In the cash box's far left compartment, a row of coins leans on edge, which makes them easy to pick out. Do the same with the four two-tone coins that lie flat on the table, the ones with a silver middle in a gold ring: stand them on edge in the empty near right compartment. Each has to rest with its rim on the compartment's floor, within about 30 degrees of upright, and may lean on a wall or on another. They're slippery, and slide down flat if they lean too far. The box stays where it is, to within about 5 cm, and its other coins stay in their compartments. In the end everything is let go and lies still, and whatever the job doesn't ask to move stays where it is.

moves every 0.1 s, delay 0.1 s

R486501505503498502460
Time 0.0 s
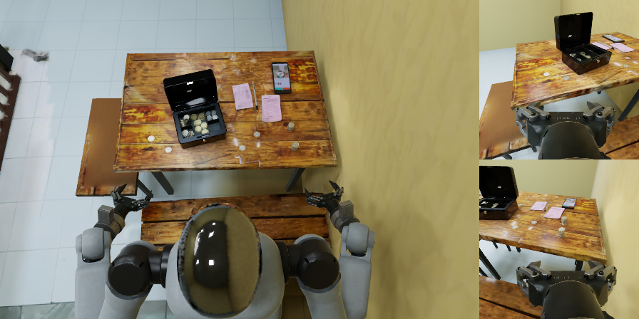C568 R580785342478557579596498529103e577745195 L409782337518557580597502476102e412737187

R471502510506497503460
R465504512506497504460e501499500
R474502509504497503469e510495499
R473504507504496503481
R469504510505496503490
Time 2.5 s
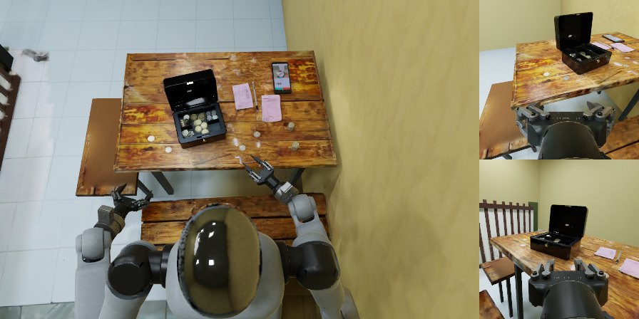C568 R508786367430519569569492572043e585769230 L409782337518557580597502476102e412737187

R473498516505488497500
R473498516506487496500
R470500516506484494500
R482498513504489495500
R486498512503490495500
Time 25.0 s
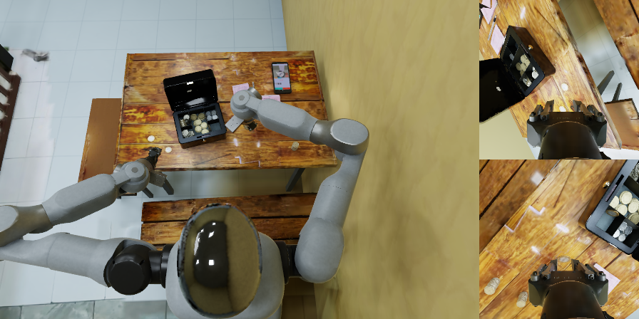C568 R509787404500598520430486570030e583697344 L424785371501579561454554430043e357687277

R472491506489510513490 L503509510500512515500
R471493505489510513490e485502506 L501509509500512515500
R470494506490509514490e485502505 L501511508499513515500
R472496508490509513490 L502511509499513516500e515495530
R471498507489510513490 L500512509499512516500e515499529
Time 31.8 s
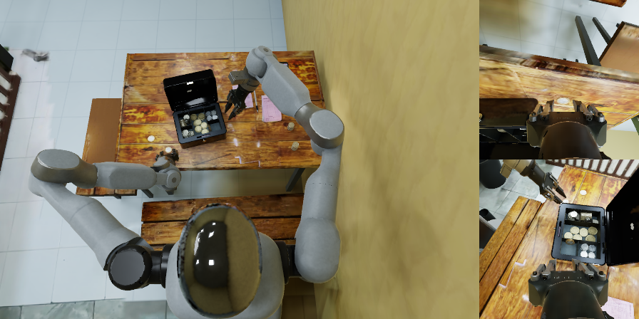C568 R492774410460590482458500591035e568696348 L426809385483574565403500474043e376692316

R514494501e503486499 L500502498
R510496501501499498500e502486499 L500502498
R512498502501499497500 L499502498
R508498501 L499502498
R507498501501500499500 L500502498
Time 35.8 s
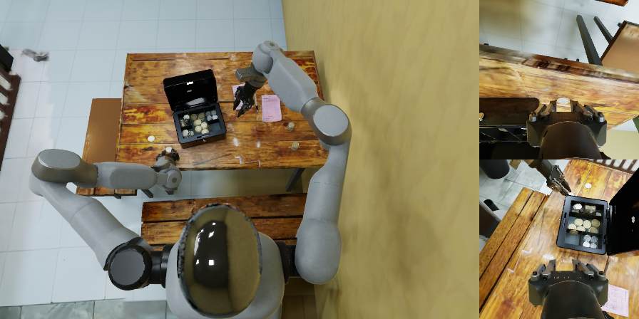C568 R500771410465592482455500589035e570688347 L427809385483573566403501475030e376693316

L497504496499500500471
L497504497499500500471
L497499496
L497495496
L498484497497496497490
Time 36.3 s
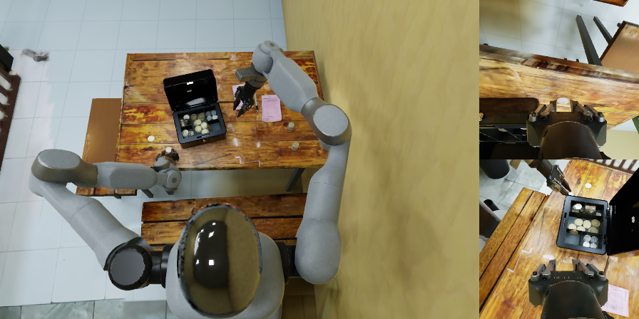C568 R500771410465592482455500589035e570688347 L426808384483574565403500474030e375691315

L502472501496493493490
L508461507496490489490
L509459507494488487490
L512461509495487486490
L513464511495487487490
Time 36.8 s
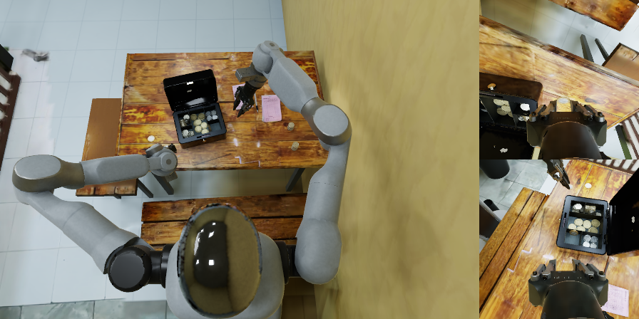C568 R500771410465592482455500589035e570688347 L428794384487584552412514455030e370686309

L513470511494488487490
L514471515495487487490
L515476514495486488490
L517478515495487488490
L518482516494487487490
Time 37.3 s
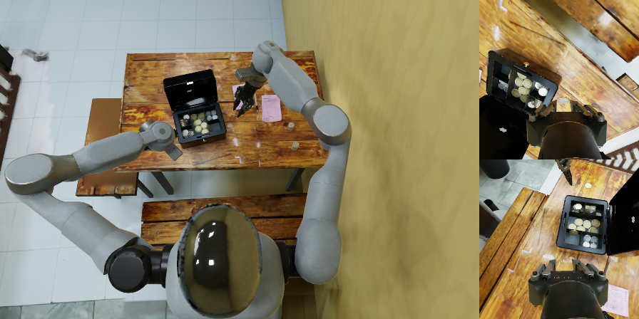C568 R500771410465592482455500589035e570688347 L437783387497593538430525433030e371684309

L518485516494486487490
L519490516494486488490
L521492516494487488490
L521494516494487488490
L521495517494486487490
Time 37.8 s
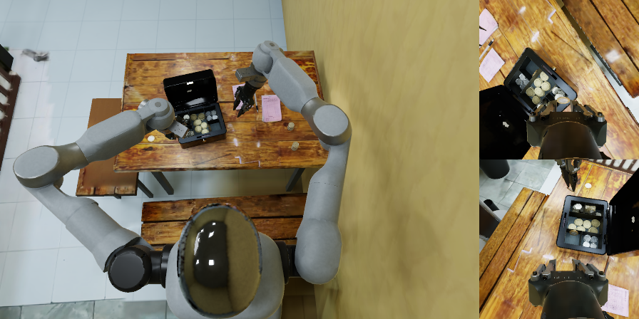C568 R500771410465592482455500589035e570688347 L448779392512596526454529416030e375687314

L522498517494486487490
L522500517494486487490
L523501517494486488490
L523502517493486488490e512504512
L524504517493486487490e512503511
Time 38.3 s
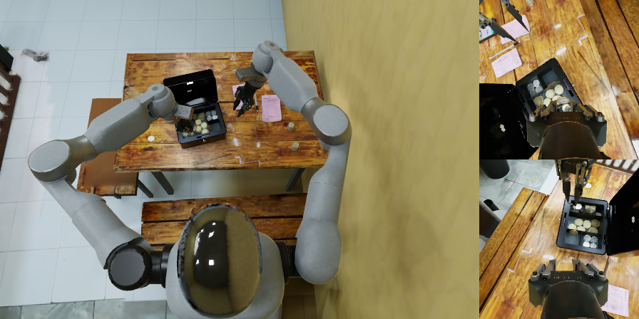C568 R500771410465592482455500589035e570688347 L462780399530594518483524404030e379692320

L520506518494486488490
L519508516494486488490
L521507515494487488490
L511504511496492493490e508495506
L509503509497493494490e507489506
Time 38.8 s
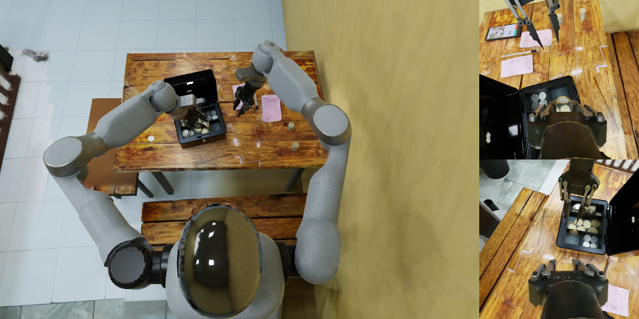C568 R500771410465592482455500589035e570688347 L473784404545588515508513401030e384697324

L509503511497492494490
L510505509497492493490
L506503507498495496490
L504502506498496497490e506489505
L506500506498495496490e507486505
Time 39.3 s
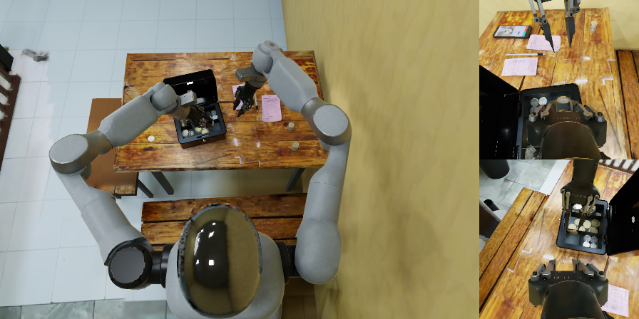C568 R500771410465592482455500589035e570688347 L478786407553583516520506402030e386697326

L502502507499496497490
L503501506499496497490
L504501505499496497490
L505501504499497497490e506491504
L505501505499497497490e507488505
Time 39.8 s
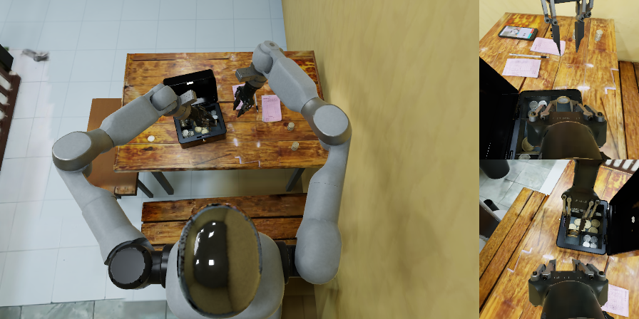C568 R500771410465592482455500589035e570688347 L481788409558580516527500404030e388695327

L500500505
L499498504
L499497503
L499497503
L500498502
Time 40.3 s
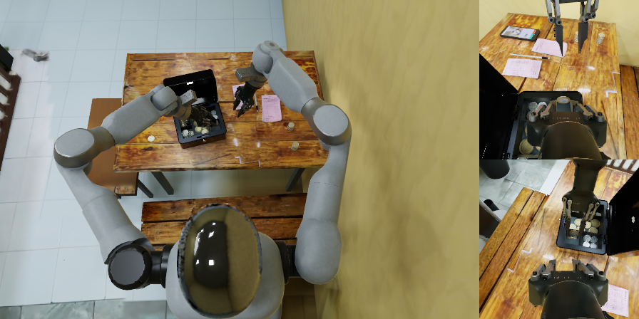C568 R500771410465592482455500589035e570688347 L481788409558580517528500404030e389693328

L500498502
L499498502
L500499502
L500499502
L500498501
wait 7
L502502502
L504503503
L504510502
L502515500e508498506
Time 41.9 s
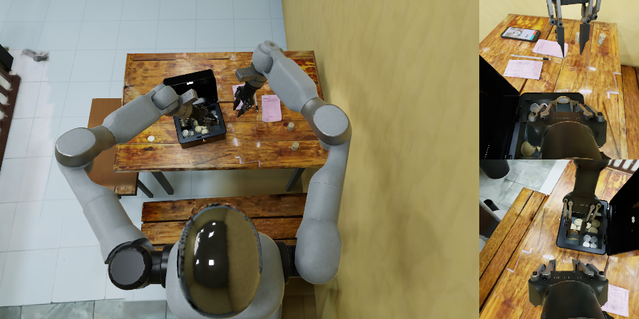C568 R500771410465592482455500589035e570688347 L482788411558580518528501404030e390693329

L500514500e508496505
L499511501
L500508503
L501509500
L500509500
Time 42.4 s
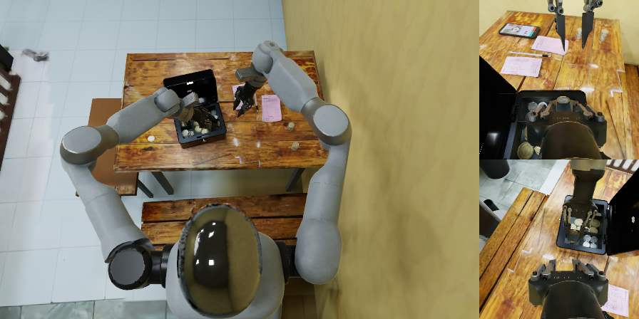C568 R500771410465592482455500589035e570688347 L482794411558580518528501404030e392693331

L500506500e507494504
L501506500e508492505
L500506501
L501506501
L500504501
